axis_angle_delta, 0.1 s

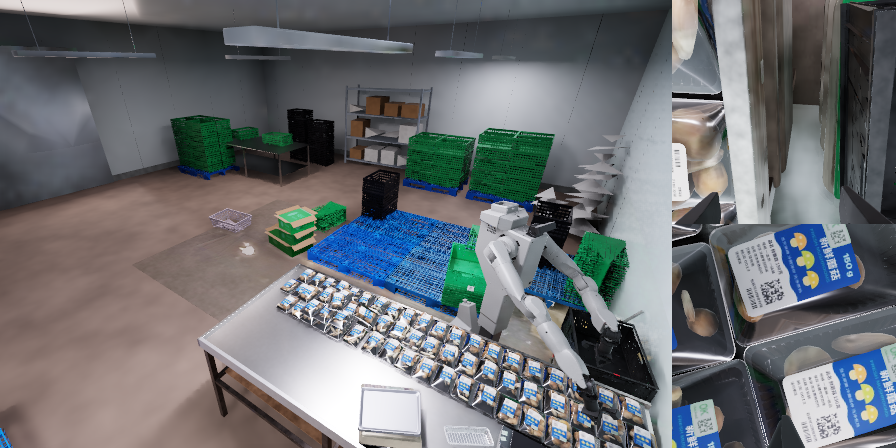R 871 -429 153, 44 16 -88, 25 -97 -5, 0. L 677 -18 147, 5 -9 -100, -48 87 -10, 53. Base. Camera 1130 -1996 1727, -79 41 -45, 46 89 0

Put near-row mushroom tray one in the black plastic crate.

right position: 0.0 0.0 0.0; rotation: 0.08 -0.44 0.90 0.1
left position: 0.0 0.0 0.0; rotation: 0.34 -0.62 0.71 0.1; gripper: 5.4
base: 1.0 0.2 0.0
